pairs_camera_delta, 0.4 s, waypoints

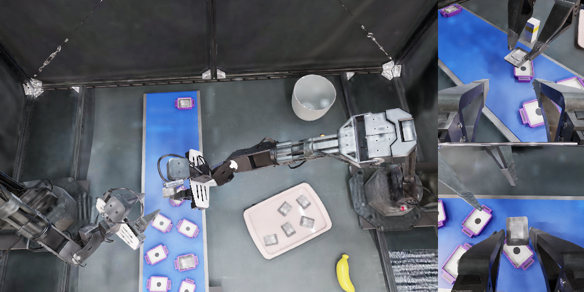R -123 119 952, -75 37 55, -13 -90 42, 28. L -183 151 934, 61 -37 70, 72 64 -29, 53. Camera 1019, 0 -39 -92

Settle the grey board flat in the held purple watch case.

R: position x=+36 y=+2 z=-40 rotation rx=-0.7 ry=-2.1 rz=+10.8 grip=-6 | L: position x=+20 y=-5 z=+7 rotation rx=+0.0 ry=-0.1 rz=+0.1 grip=+1
